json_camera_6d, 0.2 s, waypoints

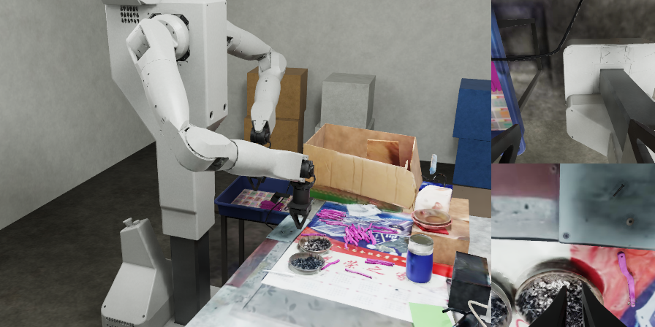R 187 214 1804, -2 94 33, 39 -30 87, 13. L 54 86 2145, -1 94 35, -36 32 -88, 89. Base. Camera 888, 0 -94 -34
{"right": {"position": [0.187, 0.214, 1.804], "rotation": [-0.922, -0.142, 0.359, 0.386, -0.300, 0.872], "gripper": 0.013}, "left": {"position": [0.054, 0.086, 2.145], "rotation": [0.932, 0.139, -0.335, -0.363, 0.319, -0.875], "gripper": 0.089}, "base": [0.000, 0.000, 0.000]}

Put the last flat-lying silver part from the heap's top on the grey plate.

{"right": {"position": [0.204, 0.216, 1.786], "rotation": [-0.952, -0.103, 0.290, 0.307, -0.308, 0.900], "gripper": 0.013}, "left": {"position": [0.054, 0.086, 2.145], "rotation": [0.932, 0.139, -0.335, -0.363, 0.319, -0.875], "gripper": 0.089}, "base": [0.000, 0.000, 0.000]}
